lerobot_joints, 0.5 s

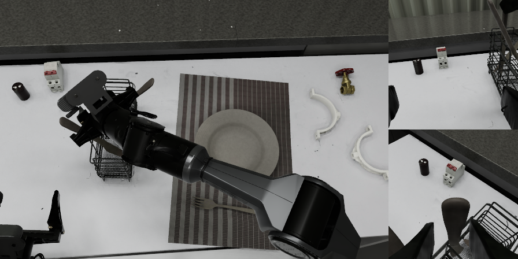R joints 59 112 -94 -36 29 40, 350 157 221, 63 52 -58, 67 -74 7, 31. L joints -4 -1 3 -3 12 7, 182 279 165, 99 -5 -16, -7 -99 -10, 100. Camera -4 3 864, 41 -7 -91, -6 -100 5
{"right_j1.pos": 58.6, "right_j2.pos": 112.2, "right_j3.pos": -94.5, "right_j4.pos": -35.5, "right_j5.pos": 28.7, "right_j6.pos": 40.0, "right_grip.pos": 31, "left_j1.pos": -3.7, "left_j2.pos": -0.6, "left_j3.pos": 3.1, "left_j4.pos": -2.6, "left_j5.pos": 12.5, "left_j6.pos": 6.9, "left_grip.pos": 100}

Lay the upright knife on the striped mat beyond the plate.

{"right_j1.pos": 57.8, "right_j2.pos": 111.5, "right_j3.pos": -94.7, "right_j4.pos": -34.2, "right_j5.pos": 28.6, "right_j6.pos": 38.6, "right_grip.pos": 0, "left_j1.pos": -3.7, "left_j2.pos": -0.6, "left_j3.pos": 3.1, "left_j4.pos": -2.6, "left_j5.pos": 12.5, "left_j6.pos": 6.9, "left_grip.pos": 100}
